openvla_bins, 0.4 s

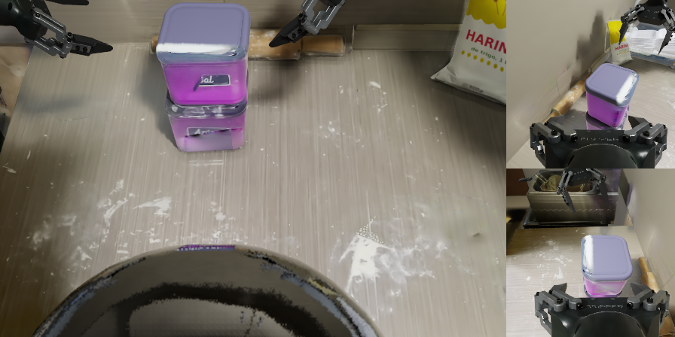R 24 -197 846, -68 38 63, 7 -82 57, 101. L -205 -193 869, 75 3 66, 44 72 -54, 101. Camera 845, -2 -58 -82

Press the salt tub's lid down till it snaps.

done
